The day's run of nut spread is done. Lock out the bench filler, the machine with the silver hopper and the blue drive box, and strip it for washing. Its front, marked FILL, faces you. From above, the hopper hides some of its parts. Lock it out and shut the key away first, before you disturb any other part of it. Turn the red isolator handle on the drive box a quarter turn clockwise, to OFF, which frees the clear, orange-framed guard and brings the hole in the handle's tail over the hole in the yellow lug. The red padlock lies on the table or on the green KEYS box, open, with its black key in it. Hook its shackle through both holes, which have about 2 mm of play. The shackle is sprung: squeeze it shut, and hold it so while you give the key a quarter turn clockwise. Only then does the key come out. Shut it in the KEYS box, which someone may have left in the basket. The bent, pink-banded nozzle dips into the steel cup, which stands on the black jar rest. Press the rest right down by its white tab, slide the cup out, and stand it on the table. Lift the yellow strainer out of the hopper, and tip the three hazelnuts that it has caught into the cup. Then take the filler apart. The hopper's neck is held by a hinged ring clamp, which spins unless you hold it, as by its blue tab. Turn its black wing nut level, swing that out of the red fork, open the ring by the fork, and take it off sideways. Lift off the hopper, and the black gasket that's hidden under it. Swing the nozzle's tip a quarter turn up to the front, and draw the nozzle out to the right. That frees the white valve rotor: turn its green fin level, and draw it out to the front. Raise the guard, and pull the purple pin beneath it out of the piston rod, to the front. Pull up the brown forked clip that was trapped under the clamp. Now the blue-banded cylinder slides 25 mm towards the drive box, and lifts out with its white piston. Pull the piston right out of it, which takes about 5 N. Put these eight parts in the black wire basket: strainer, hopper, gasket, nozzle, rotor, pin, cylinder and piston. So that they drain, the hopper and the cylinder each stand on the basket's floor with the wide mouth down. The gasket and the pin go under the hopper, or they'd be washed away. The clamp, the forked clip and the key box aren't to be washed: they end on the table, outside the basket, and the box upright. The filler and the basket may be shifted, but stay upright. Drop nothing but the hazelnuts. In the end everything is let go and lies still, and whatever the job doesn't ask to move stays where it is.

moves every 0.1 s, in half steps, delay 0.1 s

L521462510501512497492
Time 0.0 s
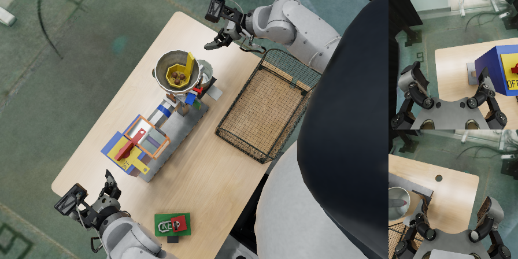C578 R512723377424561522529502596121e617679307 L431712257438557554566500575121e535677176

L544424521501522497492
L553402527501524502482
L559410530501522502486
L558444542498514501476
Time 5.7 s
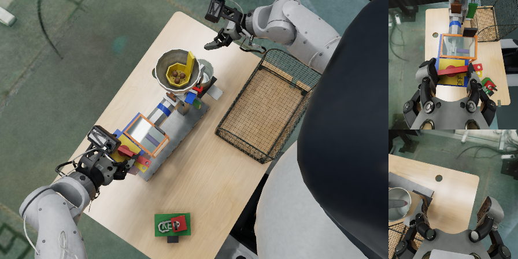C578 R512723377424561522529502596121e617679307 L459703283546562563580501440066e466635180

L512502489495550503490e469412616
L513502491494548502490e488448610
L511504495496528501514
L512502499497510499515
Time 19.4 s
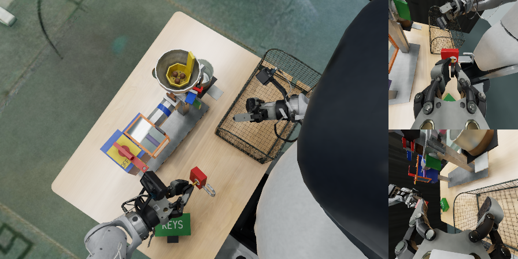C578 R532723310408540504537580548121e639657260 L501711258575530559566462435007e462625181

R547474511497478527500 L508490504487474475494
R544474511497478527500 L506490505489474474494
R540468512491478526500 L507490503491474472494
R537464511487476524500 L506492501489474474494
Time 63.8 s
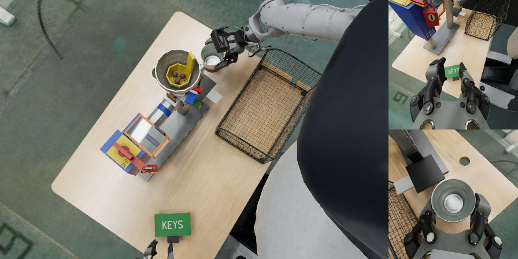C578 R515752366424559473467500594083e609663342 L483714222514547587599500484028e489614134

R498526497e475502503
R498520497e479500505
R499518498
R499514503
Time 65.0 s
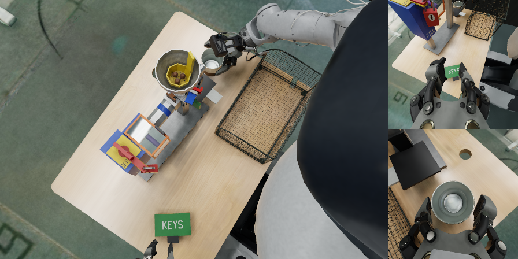C578 R514760366424559474467500595103e600666341 L483714222514547587599500484028e489614134

hold
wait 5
R512464504
R525426507
R520400498501498504492
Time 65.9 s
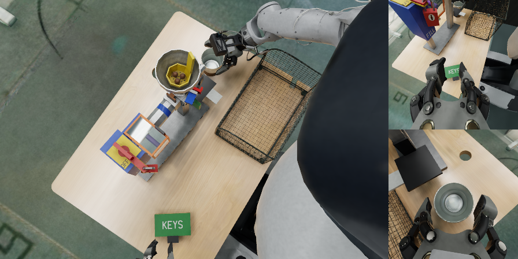C578 R515756366424560474468501595104e605664342 L483714222514547587599500484028e489614134

R512396482499496506492
R498394462497492509482
R492392457498492511486
R489392452498494511479
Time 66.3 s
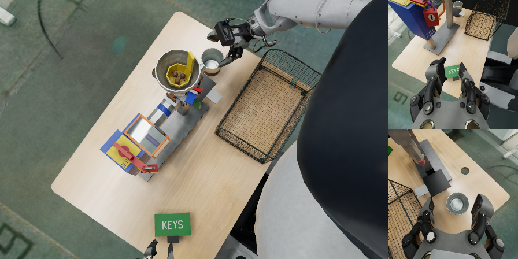C578 R516735362422555471466501594089e620654346 L483714222514547587599500484028e489614134

R488392450497492509486
R488394450495492511479
R485392454496494512485
R486394451498492511479
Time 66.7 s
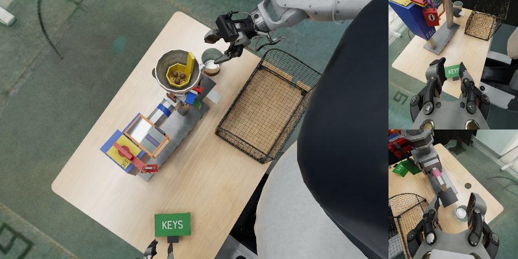C578 R512713352418547466462501593064e628642350 L483714222514547587599500484028e489614134

R486394449498492511486
R486394451497492509486
R486394451497492509492
R484392453498494511495
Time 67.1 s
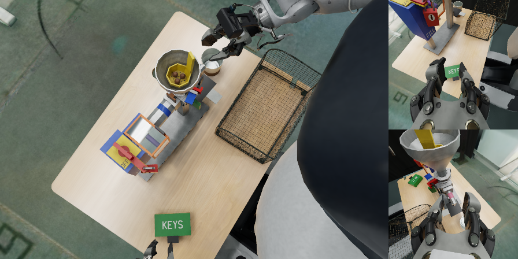C578 R509691343417539461458501591043e631629354 L483714222514547587599500484028e489614134

R486392451498494511500
R488392450498492511500
R486392451498492511500
R490436471500496507500
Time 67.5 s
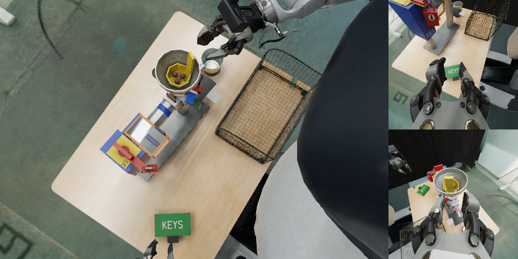C578 R506669333415531457455500589040e631615357 L483714222514547587599500484028e489614134

R496478491
hold
hold
R482508488499498498500
R465518478
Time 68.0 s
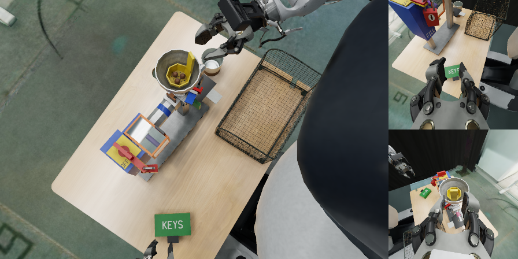C578 R504665330416531456453499588040e630613357 L483714222514547587599500484028e489614134

R461508478
R467502484
R481500494499500503460
R492500498501500502460
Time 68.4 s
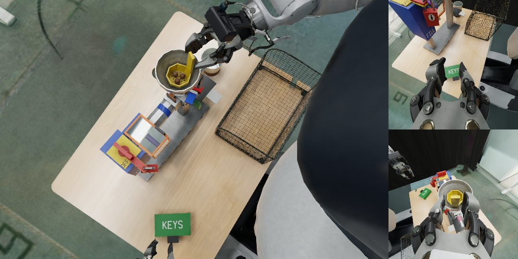C578 R499668326416531455453500588034e630630354 L483714222514547587599500484028e489614134

R497498502500500500473
R498500501500502500480
R498500501500502500480
R500500500500500500480
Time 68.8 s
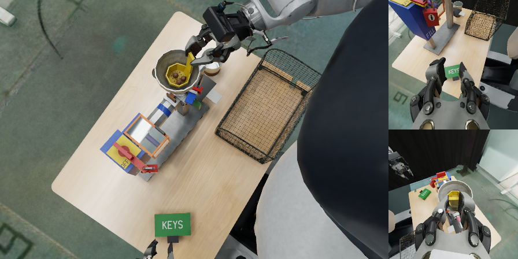C578 R498667327416531456453499588021e629631354 L483714222514547587599500484028e489614134

R501476502
R501450502
R498434501
R500434500
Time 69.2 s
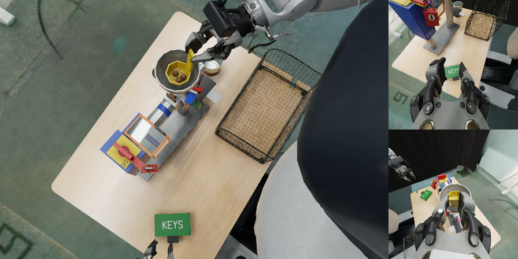C578 R498661326416531455453501588021e630627355 L483714222514547587599500484028e489614134

R500434500
R499436503
R499460503
R499486503
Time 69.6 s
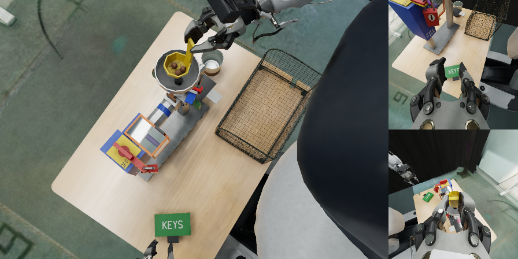C578 R498649326416531455453500588021e630618357 L483714222514547587599500484028e489614134

hold
hold
hold
R505496528494504499490
R514492559489510495490
